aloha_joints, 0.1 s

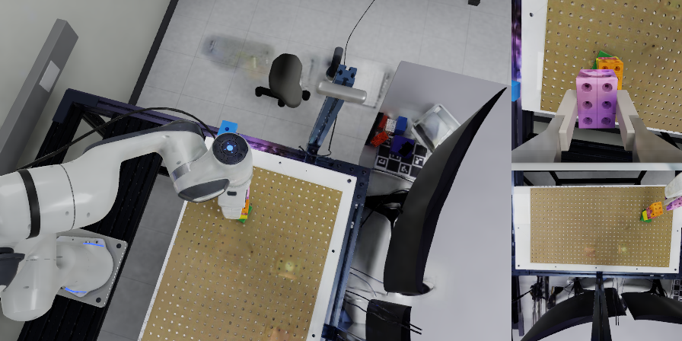R joints 23 1 15 -127 -1 128 73, 415 328 225, 0 -1 -100, 19 -98 1, 41. Camera 530 105 1236, -8 28 -96, 96 26 0
[0.405, 0.025, 0.266, -2.212, -0.014, 2.228, 1.277, 0.51]

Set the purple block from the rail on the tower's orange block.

[0.385, 0.037, 0.247, -2.262, -0.018, 2.287, 1.244, 0.00]
